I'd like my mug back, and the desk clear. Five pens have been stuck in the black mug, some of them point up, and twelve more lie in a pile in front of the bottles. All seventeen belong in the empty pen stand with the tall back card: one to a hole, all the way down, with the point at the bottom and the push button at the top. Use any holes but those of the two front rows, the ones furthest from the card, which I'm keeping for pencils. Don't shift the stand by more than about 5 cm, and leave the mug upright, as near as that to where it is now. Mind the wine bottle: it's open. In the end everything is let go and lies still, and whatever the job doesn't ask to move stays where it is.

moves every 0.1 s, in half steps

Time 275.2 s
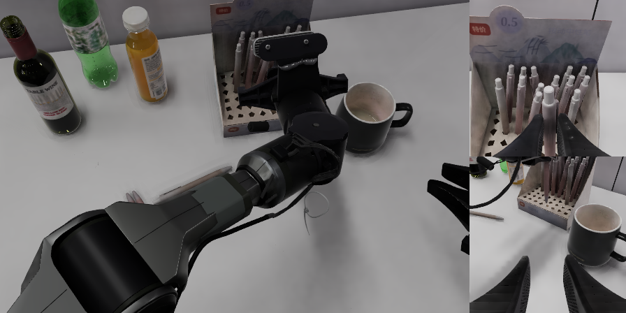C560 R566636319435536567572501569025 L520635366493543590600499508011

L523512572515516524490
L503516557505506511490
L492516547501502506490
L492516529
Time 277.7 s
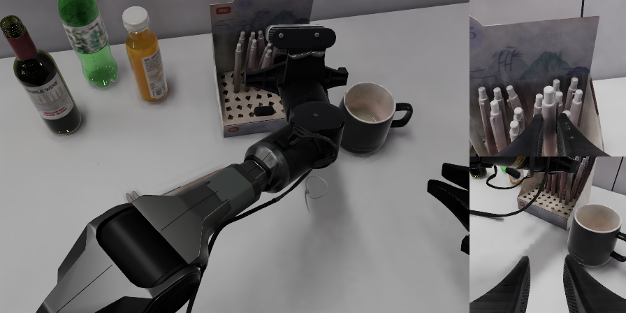C560 R566636319435536567572501569025 L522640376494539592600506504011

L500516498
L500516500
L500512500
L500510500
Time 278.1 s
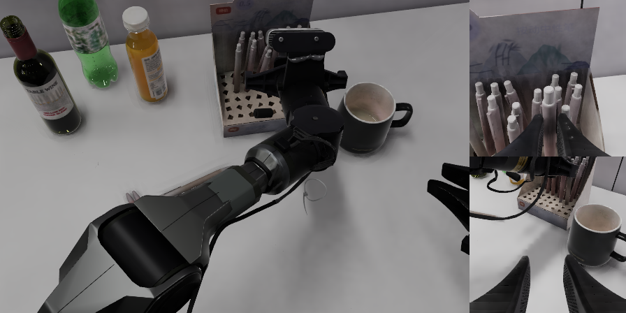C560 R566636319435536567572501569025 L522642376494539592600506503011

L500506500
L500506500
L500506500
L500506500
L500504498
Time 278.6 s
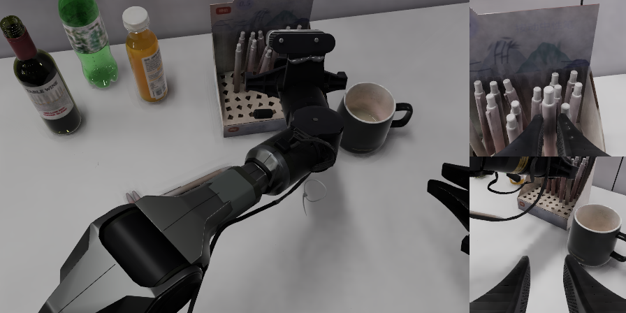C560 R566636319435536567572501569025 L522642376494539592600507503011

hold
hold
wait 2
L500506500
L500514500
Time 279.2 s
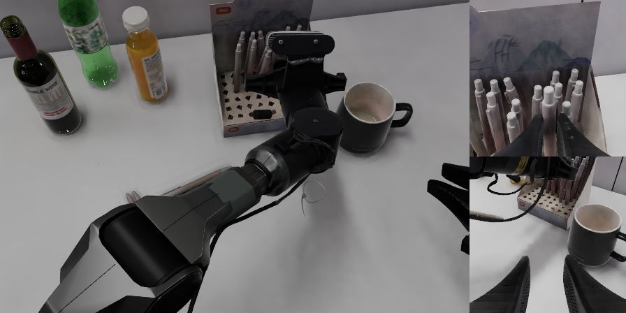C560 R566636319435536567572501569025 L522643376494538592600507504011

L500520500
L500526498
L502526500
L502526500
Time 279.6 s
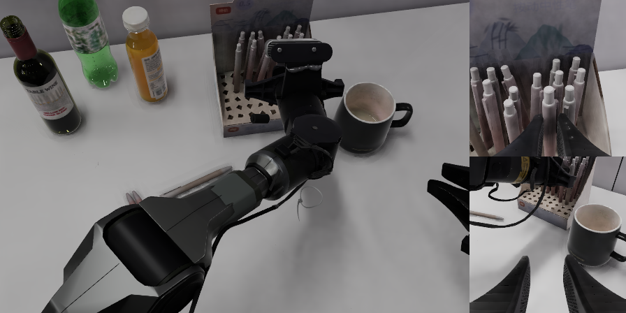C560 R566636319435536567572501569025 L522647376494539592600507504011

L502518500498502500514
L502510500498502500507
hold
hold
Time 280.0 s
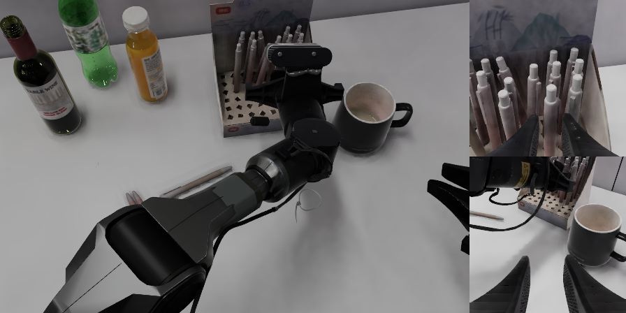C560 R566636319435536567572501569025 L522648376495539592600507503018

hold
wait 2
L498496482
L499494464
L484492435486488480500
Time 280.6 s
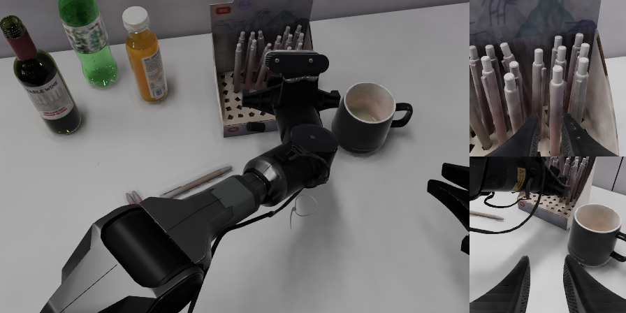C560 R566636319435536567572501569025 L521651372494542591600508503018

L471484414475476460500
L449486413462458439500
L432496420451444425500
L423508429446436420500
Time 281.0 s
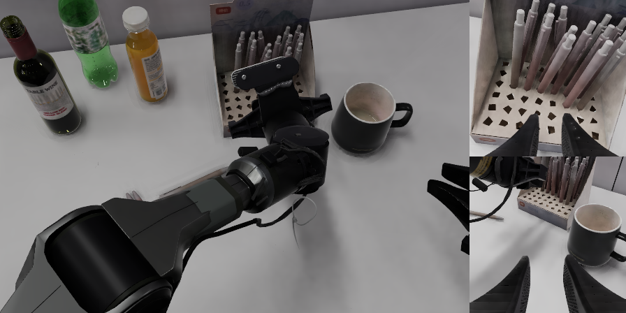C560 R566636319435536567572501569025 L514649359492562578594480526018

L420514435446432420500
L417516439446428422500
L423514440447426425500
L429512438449426427500
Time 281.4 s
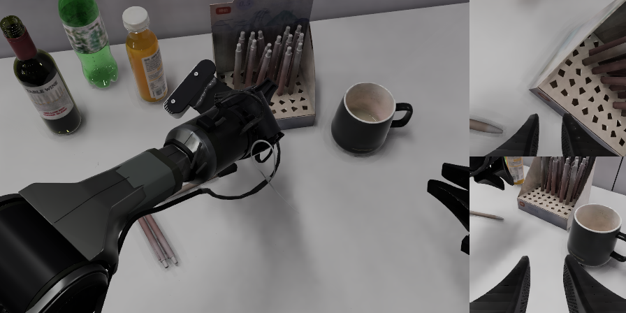C560 R566636319435536567572501569025 L498652350495585553561461569018

L431512439449424427500
L433512439451420429500
L439510442451418431500
L443508444453416431500
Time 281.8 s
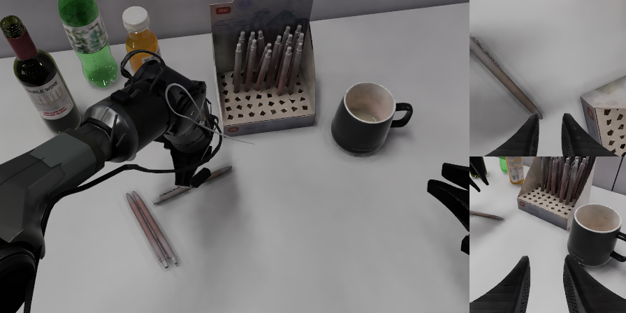C560 R566636319435536567572501569025 L485655340510596528508471595018

L444506446454416434500
L450510451463428445500
L455512458471442458500
L473516474485466474500
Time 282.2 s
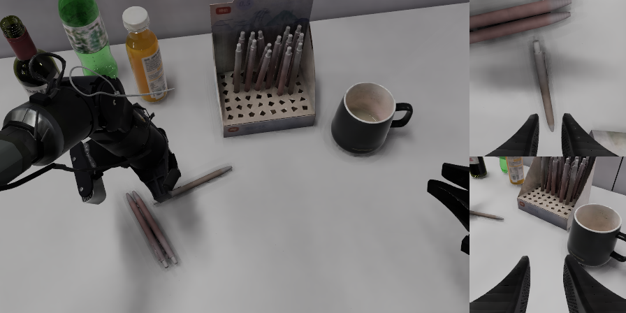C560 R566636319435536567572501569025 L475658332527595515464496593018

L492516487494484487500
L503508496501494494500
L504500501
L504498499
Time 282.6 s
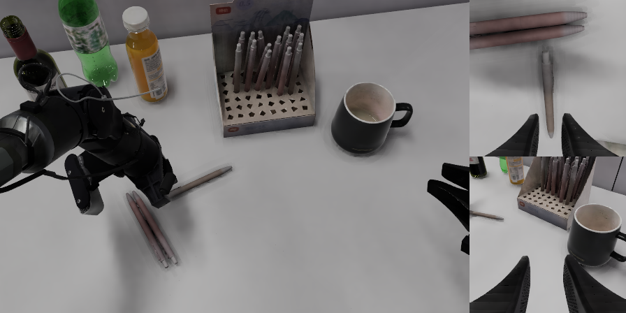C560 R566636319435536567572501569025 L474660331529594515460498591018

L504498499
L504496499
L506496499
L504496499
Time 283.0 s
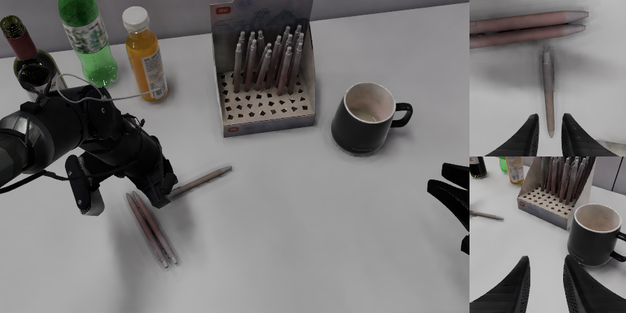C560 R566636319435536567572501569025 L475660331530594515459498591018

L504496499
hold
hold
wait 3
L496536497498496498500
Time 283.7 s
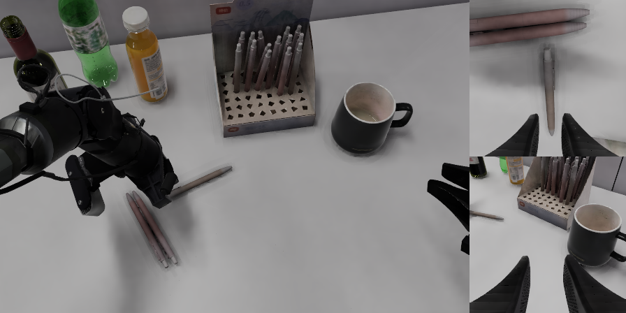C560 R566636319435536567572501569025 L475660331531594516459498591018

L491574495496490497500
L490586497496490499500
L492584499496492499500
L494562503
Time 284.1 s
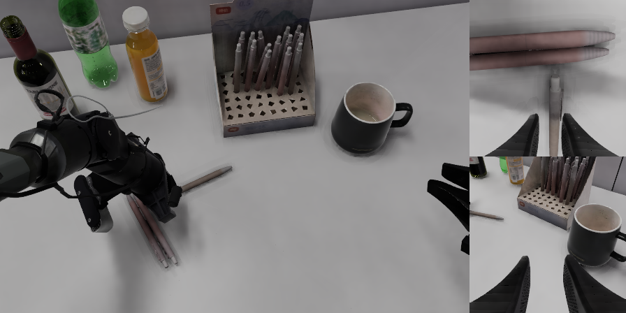C560 R566636319435536567572501569025 L475671330531594516456499590018

L495546505
L496530503
L494520501
L492516497
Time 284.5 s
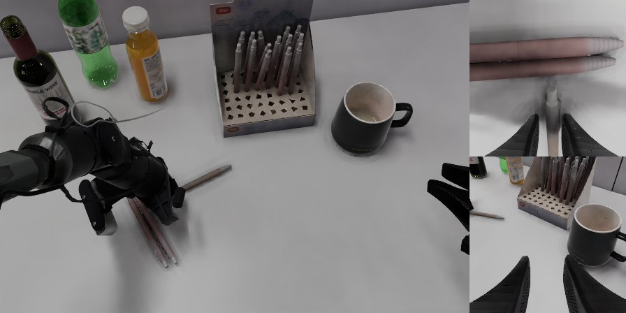C560 R566636319435536567572501569025 L475674330532593517456499590018

L492514497
L492514497
L492512499496498501483
L494510499496498501483
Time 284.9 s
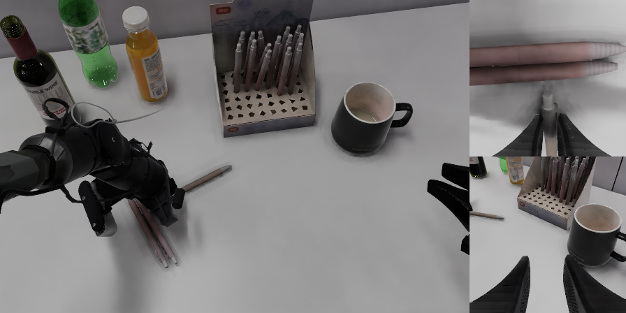C560 R566636319435536567572501569025 L475674330531593517455499589011

L496508499498500502490
L496508499498500502490
L496506499498500502490
L496488499
L496470497
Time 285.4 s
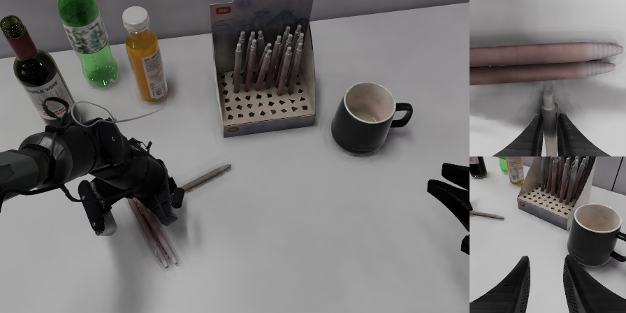C560 R566636319435536567572501569025 L475674330531594516455499589011

L502440498502506502490
L510412497504512501490
L522384501510520501490
L532370502514524502490
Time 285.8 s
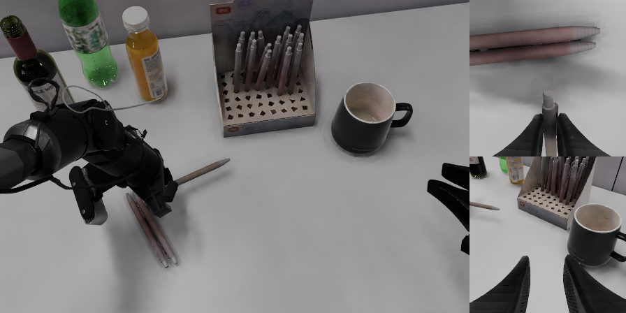C560 R566636319435536567572501569025 L475664330530594515460499592011

L530402500512520502490
L523438497508512501490
L512466498504506499490
L510474497
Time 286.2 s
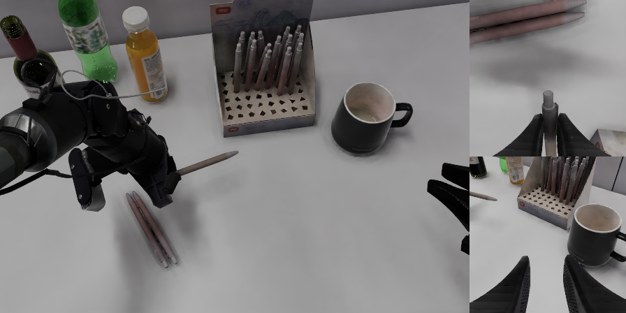C560 R566636319435536567572501569025 L476658330530594514465497594011

L510474501
L512474502506502499490
L510478501
L508486501
